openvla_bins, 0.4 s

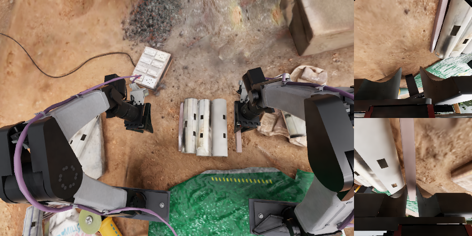R 239 44 656, -9 34 93, 99 9 7, 19. L -122 45 671, 45 27 85, 89 -3 -46, 45. Camera 742, -19 -24 -95

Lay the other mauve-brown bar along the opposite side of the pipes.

129 127 128 128 128 129 0 41 131 125 138 120 147 188
